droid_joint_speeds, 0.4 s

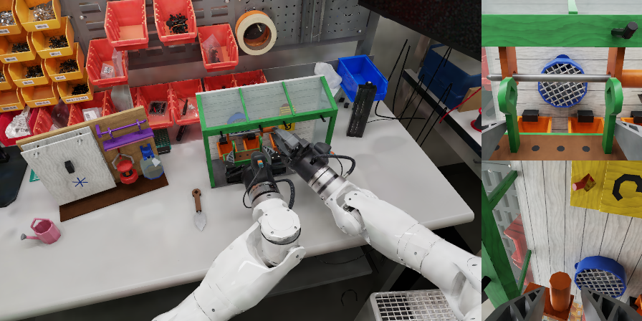R joints -33 -39 11 -77 150 5 38, 646 -110 169, 76 59 28, 32 4 -95, 26. L joints 56 -93 -38 -92 -34 27 70, 609 -37 149, 98 12 -14, 12 -99 0, 77. Camera -8 10 774, 69 -3 -73, -8 -100 -3

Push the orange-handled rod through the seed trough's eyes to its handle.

[0.04, -0.08, 0.01, 0.07, 0.00, 0.01, -0.04, 0.69, 0.00, 0.00, 0.00, 0.00, 0.00, 0.00, 0.00, 0.56]
